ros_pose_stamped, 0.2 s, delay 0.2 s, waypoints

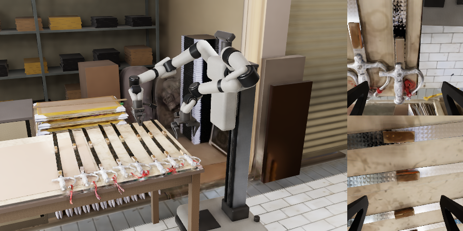R 460 -142 89, 0 14 -99, 10 99 14, 89. L 302 187 113, -1 2 -100, -100 -2 1, 89. Camera 934 1689 819, -33 -88 -34, -94 35 0
right_pose: {position: {x: 0.4600, y: -0.1418, z: 0.0892}, orientation: {x: -0.048, y: -0.996, z: -0.069, w: 0.004}}
right_gripper: {position: 0.0893}
left_pose: {position: {x: 0.3021, y: 0.1874, z: 0.1131}, orientation: {x: -0.712, y: 0.702, z: 0.011, w: 0.001}}
left_gripper: {position: 0.0889}

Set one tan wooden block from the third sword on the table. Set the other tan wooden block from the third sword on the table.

right_pose: {position: {x: 0.4556, y: -0.1460, z: 0.0793}, orientation: {x: -0.010, y: -1.000, z: -0.010, w: 0.001}}
